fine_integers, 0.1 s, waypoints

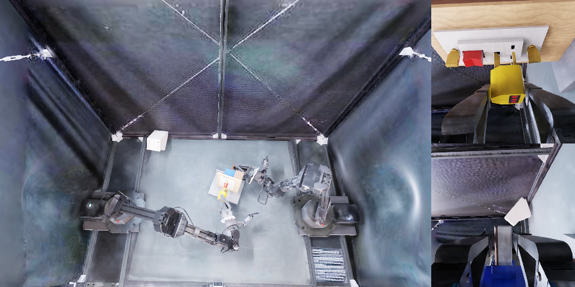R 209 -76 135, 56 83 2, -1 3 -100, 21. L 55 -14 119, 98 19 0, 0 1 -100, 37. Camera -219 18 1251, 44 0 -90, 2 -100 1
20888,-7645,13525,-14918,4809,-4476,2120,5518,-1432,11945,-12863,10684,-10666,3675

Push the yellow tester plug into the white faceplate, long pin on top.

20967,-7684,13522,-14887,4774,-4446,0,5804,-1535,11950,-12820,10557,-10699,0
